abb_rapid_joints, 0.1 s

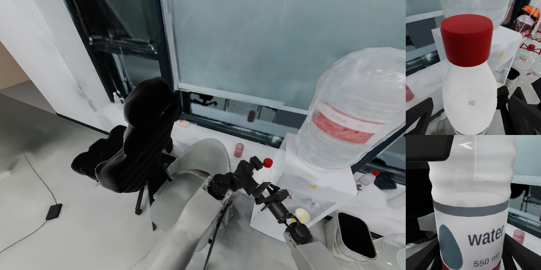R joints 21 -20 6 104 -18 13 16, 507 -191 841, 89 44 8, 44 -90 0, 59. L joints 9 11 -37 -106 5 34 29, 503 -173 926, 40 -86 -33, -90 -43 0, 88. Torso joints -310. Base. Camera 160 61 1477, 73 0 -69, -1 -100 0
T_ROB_R: MoveAbsJ [20.7,-20.3,5.7,104.3,-18.2,13.2,16.2], vmax, fine, tool0;
T_ROB_R: g_MoveTo 58.5;
T_ROB_L: MoveAbsJ [9.2,11.4,-36.7,-106.3,5.3,33.7,28.9], vmax, fine, tool0;
T_ROB_L: g_MoveTo 88.5;
Set_torso [-310.0];
Set_base [0.0,0.0,0.0];

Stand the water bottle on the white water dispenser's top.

T_ROB_R: MoveAbsJ [20.7,-21.5,2.7,104.9,-19.9,12.5,15.7], vmax, fine, tool0;
T_ROB_R: g_MoveTo 46.6;
T_ROB_L: MoveAbsJ [7.6,13.7,-35.3,-109.1,5.9,34.0,29.5], vmax, fine, tool0;
T_ROB_L: g_MoveTo 89.6;
Set_base [-0.2,0.0,0.0];
